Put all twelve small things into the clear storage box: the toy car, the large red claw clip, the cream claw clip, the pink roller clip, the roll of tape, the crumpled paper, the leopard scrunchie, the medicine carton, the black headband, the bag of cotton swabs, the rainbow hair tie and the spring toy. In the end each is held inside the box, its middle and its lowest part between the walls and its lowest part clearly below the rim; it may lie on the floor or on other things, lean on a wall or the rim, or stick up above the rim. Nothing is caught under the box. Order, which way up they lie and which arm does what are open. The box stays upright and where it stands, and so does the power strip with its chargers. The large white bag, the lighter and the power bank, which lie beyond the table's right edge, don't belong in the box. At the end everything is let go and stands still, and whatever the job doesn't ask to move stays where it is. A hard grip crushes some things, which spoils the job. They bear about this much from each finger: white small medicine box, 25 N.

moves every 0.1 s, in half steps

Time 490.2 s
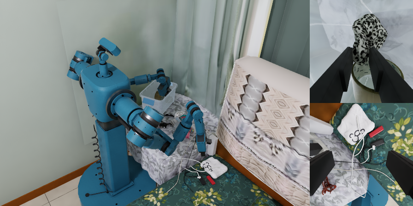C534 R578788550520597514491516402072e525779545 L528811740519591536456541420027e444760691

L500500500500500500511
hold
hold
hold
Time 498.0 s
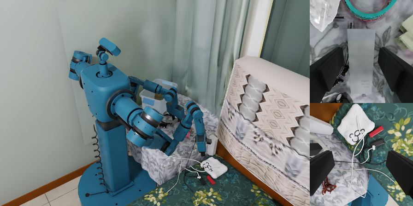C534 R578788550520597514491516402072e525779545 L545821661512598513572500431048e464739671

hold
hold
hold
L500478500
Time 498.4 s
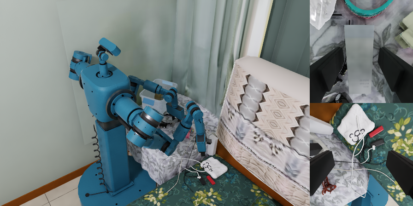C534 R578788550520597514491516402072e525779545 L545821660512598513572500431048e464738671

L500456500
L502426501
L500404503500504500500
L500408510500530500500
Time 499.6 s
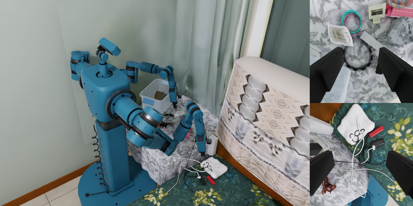C534 R578788550520597514491516402072e525779545 L542789669517598498485500401048e460723698

L497492510500526500500
L499496504500512500500
hold
hold
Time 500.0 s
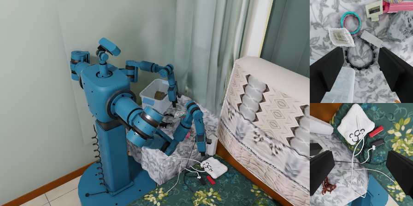C534 R578788550520597514491516402072e525779545 L542789670517598496477500403048e460722699

hold
L499508494500488500514
L500514490500476500506
L501524486500462500500
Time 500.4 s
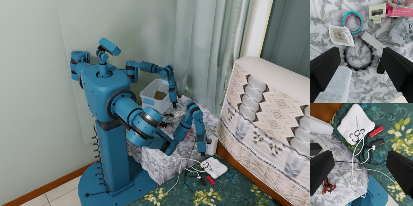C534 R578788550520597514491516402072e525779545 L542789669518598498487500401057e460723699

L502532481502450501500
L501536476502446501500
L501536476500444500500
L501536476499444502500
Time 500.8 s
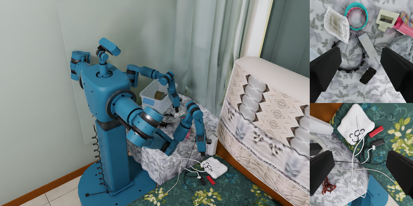C534 R578788550520597514491516402072e525779545 L543797665517598506534500406055e463727691

L501536476499444502500
L501534476500448500500
L499532477500452500500
L500524483502466501500
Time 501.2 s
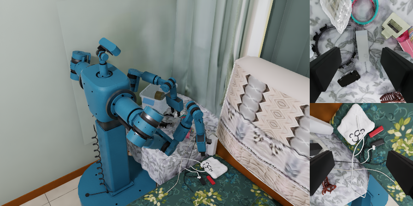C534 R578788550520597514491516402072e525779545 L543803661514598511565500424055e465731682

L500518487502478501500
L500508493500488500500
Le503490502
Le502490504
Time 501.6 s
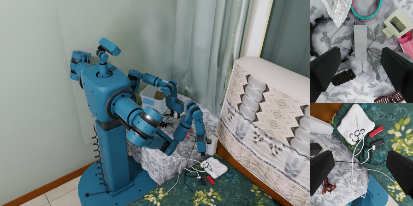C534 R578788550520597514491516402072e525779545 L543806658512598513572501431055e466731678

hold
hold
hold
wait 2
L503524502
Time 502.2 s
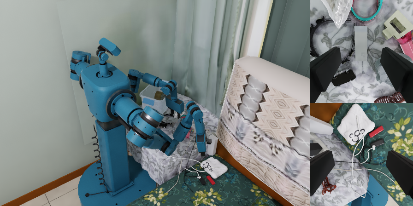C534 R578788550520597514491516402072e525779545 L544806659512598513572501431055e466731678

L507548508
L506562509
L507566508
L504550505
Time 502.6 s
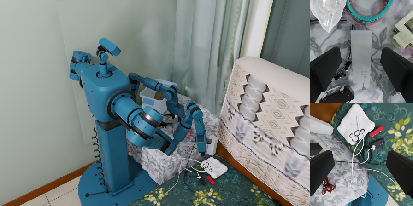C534 R578788550520597514491516402072e525779545 L545818661512598513572501431055e465735674

L500534503
L500518500500500500495
L500504500500500500495e502494504
L500500500500500500494e502492507
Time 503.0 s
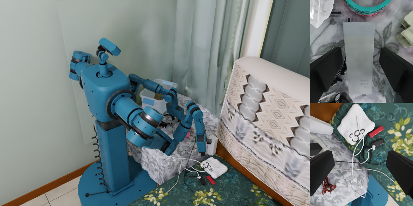C534 R578788550520597514491516402072e525779545 L545822660512598513572501430050e465736672

L500498503500500500494
L500500500500500500494
L500500500500500500494
L500500500500500500494
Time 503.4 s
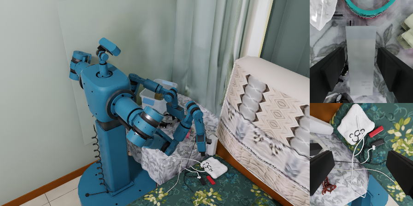C534 R578788550520597514491516402072e525779545 L545822661512598513572501431044e465736672

L500500500500500500494
L500500500500500500494
L500500500500500500494
L500500500500500500494
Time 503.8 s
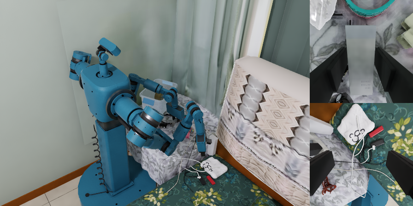C534 R578788550520597514491516402072e525779545 L545822661512598513572501431036e465736672

L500500500500500500494
L500500500500500500494
L500500500500500500494
L500500500500500500494
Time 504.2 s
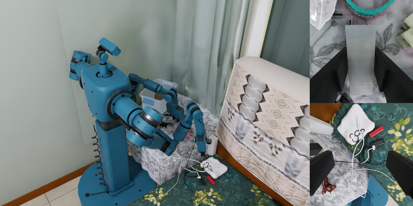C534 R578788550520597514491516402072e525779545 L545822661512598513572501431029e465736672

L500500500500500500494
L500500500500500500494
hold
hold
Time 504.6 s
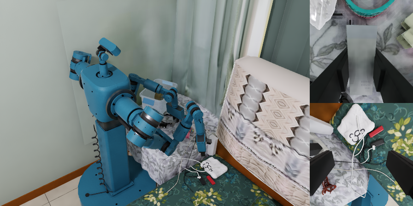C534 R578788550520597514491516402072e525779545 L545822661512598513572501431024e465736672

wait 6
L500478500
L500456500497498500500
L500426503498500499500
L502404504500504500500
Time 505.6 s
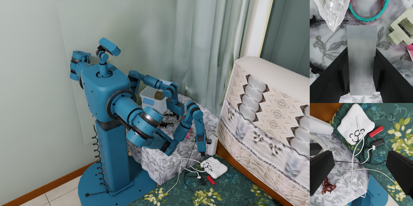C534 R578788550520597514491516402072e525779545 L545813661512599512572500431023e466732676

L502408511500530500500
L500420517500554497500
L495442524500560497500
L494458525500560500500
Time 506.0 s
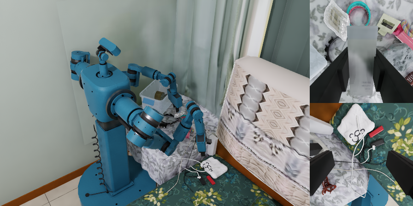C534 R578788550520597514491516402072e525779545 L544796664516599507539500408023e464723689

L493468522500560500500
L493472522500562500500
L493478522500558500500
L496480519498554499500
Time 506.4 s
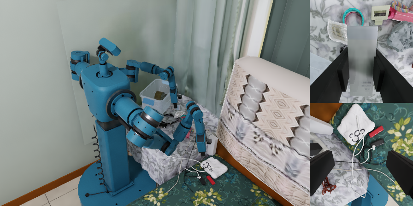C534 R578788550520597514491516402072e525779545 L543790668516599499493500400023e461720697

L496486515498540499500
L497492510500526500500
L498498506500512500500
hold
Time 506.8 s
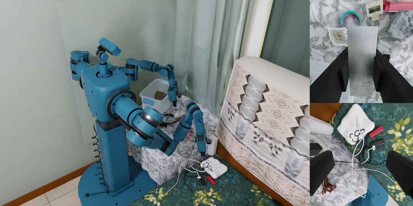C534 R578788550520597514491516402072e525779545 L542789670516599496477500403023e460719700

hold
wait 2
L502496501501502498500e500500500
L508484506502504497500e500502500
L518468513502508494500e500504500
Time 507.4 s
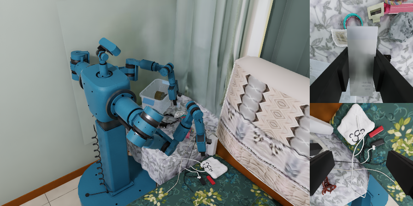C534 R578788550520597514491516402072e525779545 L544786672518598496475501403023e460719700

L523456519503510490500e497508500
L527446527504512488500e496512502
L527438537505512486500e497514500
L524434548505512486500e496516502
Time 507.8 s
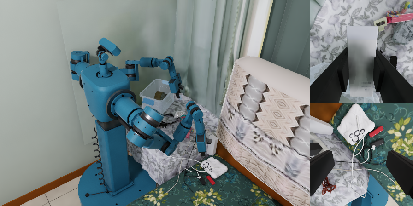C534 R578788550520597514491516402072e525779545 L549775678526597498467507406023e460721700

L516436559505512486500e494518501
L509442569504510488500e496522499
L498452576503508492500e498524496
L488462580504504495500e498524493
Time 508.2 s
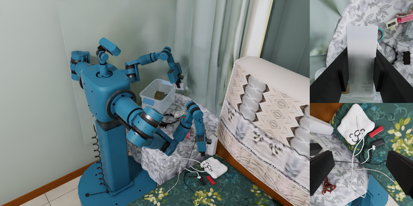C534 R578788550520597514491516402072e525779545 L550761696534594501460515410023e459726700

L476476582501504498500e496526495
L465494581e498528493
L457510575498502503500e497530490
L451524566496502509500e498526489
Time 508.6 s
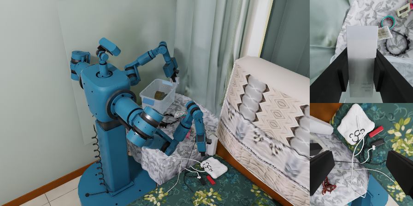C534 R578788550520597514491516402072e525779545 L542761713532595500457515411023e458732698

L447532555493502510500e500524490
L443536543492504511500e498524489
L446540532492504511500e498522489
L453538520490502510500e498520489
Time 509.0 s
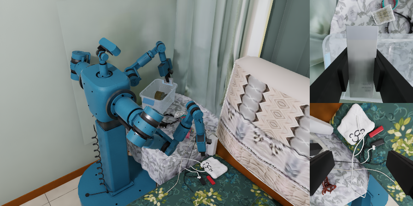C534 R578788550520597514491516402072e525779545 L530768722524597494454506411023e458737696

L459534512491502508500e499516492
L471526506494502505500e499512494
L483516502495502504500e501506496
L494506501e501500498
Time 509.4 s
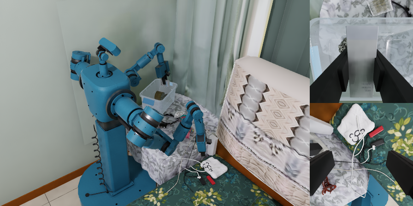C534 R578788550520597514491516402072e525779545 L524774724520597489453500412023e458739695

hold
hold
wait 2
L500522500
L500544500
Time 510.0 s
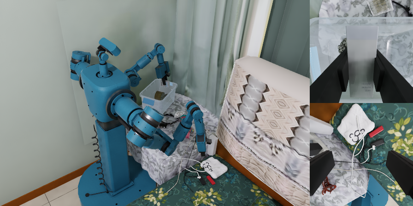C534 R578788550520597514491516402072e525779545 L525776724520597489452500412023e457741695

L498574499
L497594500
L496604499e467550501
L498604499e466546502
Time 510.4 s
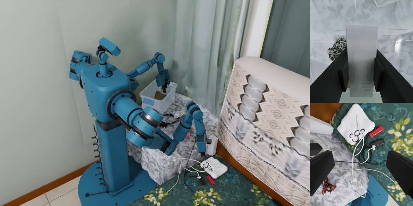C534 R578788550520597514491516402072e525779545 L525792723520597489452500412023e453749693

L496602502
L496600499
L496580499
L496560499
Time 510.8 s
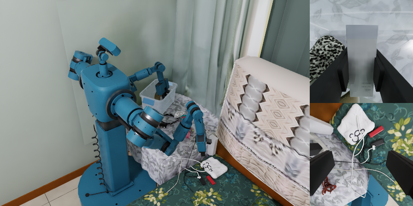C534 R578788550520597514491516402072e525779545 L525814723520597489452500412023e448756692

L497542500
L497534498
L498518499502500501517e490506507
L498506499502498501517e491502508
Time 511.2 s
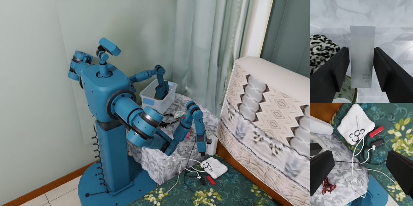C534 R578788550520597514491516402072e525779545 L525819723519598490452500412036e447757692

L498502503502500501507
hold
hold
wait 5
L496478502
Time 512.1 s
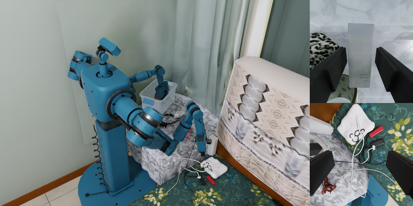C534 R578788550520597514491516402072e525779545 L524819723519598490452500412040e447757693

L491456506
L492426507
L494404505
L504392491500498497500
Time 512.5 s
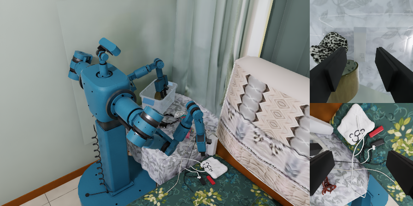C534 R578788550520597514491516402072e525779545 L522805724518598490452500412040e447754695

L514388478
L529400451499500494500e526464499
L538412431499498494500e526470489
L543440415498498496494
